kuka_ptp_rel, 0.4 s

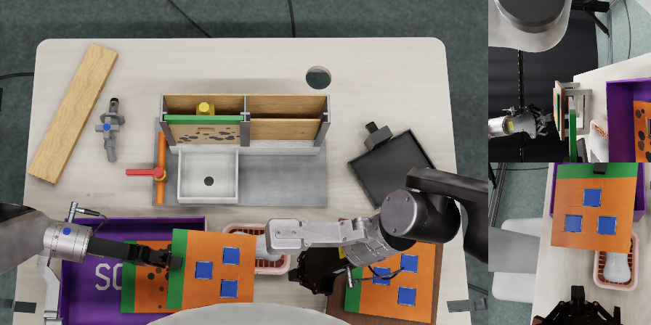R joints 77 59 -117 -117 47 25 31, 207 -82 145, -21 55 -81, 97 6 -22, 0. L joints -50 51 111 -73 76 -30 60, 230 108 126, -18 -96 -19, 1 19 -98, 8. Camera 145 -1 1092, 25 0 -97, -1 -100 0

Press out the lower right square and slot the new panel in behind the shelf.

R: PTP_REL {A1 -5.22, A2 -7.15, A3 2.94, A4 5.10, A5 1.39, A6 -5.19, A7 -1.33}
L: PTP_REL {A1 -0.04, A2 4.22, A3 1.08, A4 1.55, A5 2.13, A6 0.47, A7 4.11}
L: GRIP(0.0)
